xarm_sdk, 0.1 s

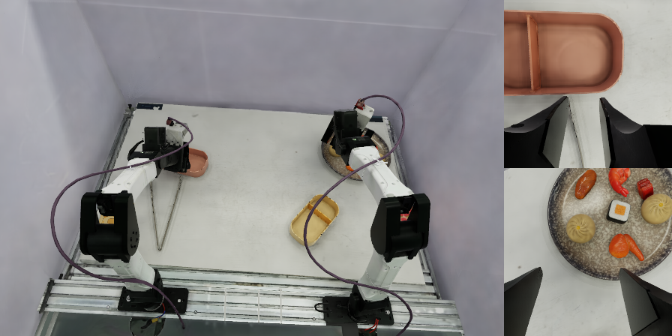R 506 -277 168, 73 -36 -59, -47 -88 -4, 82. L 431 277 94, 65 -25 -72, -24 -96 13, 34. Camera -123 32 950, 54 0 -84, 5 -100 3
right.set_servo_cartesian([506.1, -277.1, 168.0, -175.8, -54.1, -31.3])
right.set_gripper_position(850)
left.set_servo_cartesian([431.3, 276.7, 93.8, 170.1, -43.0, -6.9])
left.set_gripper_position(351)

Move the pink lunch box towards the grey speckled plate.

right.set_servo_cartesian([520.3, -296.3, 168.8, -179.1, -54.1, -33.8])
left.set_servo_cartesian([464.7, 300.7, 96.5, 175.5, -45.3, -10.8])
left.set_gripper_position(354)
